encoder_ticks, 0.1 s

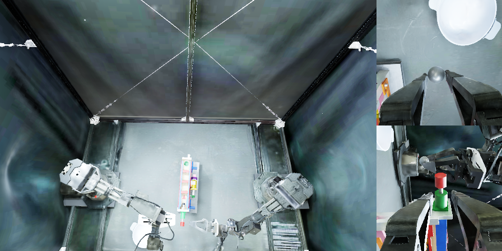R joints 39 11 41 50 -65 -123, -177 -21 197, 6 100 0, -9 0 100, 22. L joints -24 6 4 -5 80 67, -161 127 171, -7 4 -100, 2 100 4, 21. Camera -219 19 1244, 45 -2 -89, 1 -100 2
2497,2175,2510,2620,1311,644,22,1777,2119,2094,1994,2961,2811,21

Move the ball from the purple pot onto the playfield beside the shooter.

2497,2175,2510,2620,1311,644,22,1874,2128,1982,1962,3051,2907,0
